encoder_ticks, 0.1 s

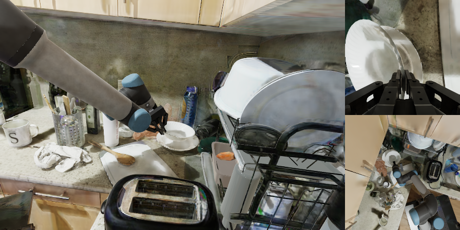R joints -169 -54 94 -161 -98 103, 732 241 115, 53 -3 -85, -85 6 -53, 6. Camera 352 -403 519, 51 77 -39, 85 -51 10
121,1437,3115,216,938,3215,6

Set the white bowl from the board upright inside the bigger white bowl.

139,1504,3023,241,929,3231,0
